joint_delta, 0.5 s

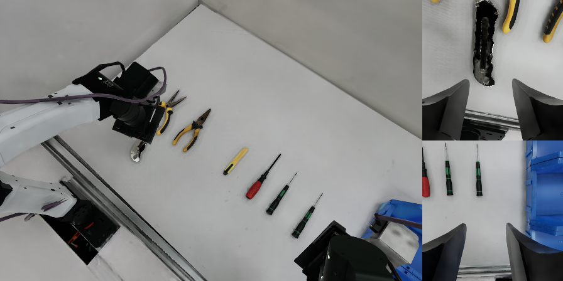R joints 32 71 74 -56 22 25, 277 -191 226, 67 -2 -75, -2 -100 1, 52. L joints 1 83 56 -51 -5 -16, 254 317 69, 21 9 -97, 31 -95 -2, 57. Camera 155 -24 759, 28 24 -93, 63 -77 -1

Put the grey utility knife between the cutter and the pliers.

R497502503499498500501 L529535481525517509499
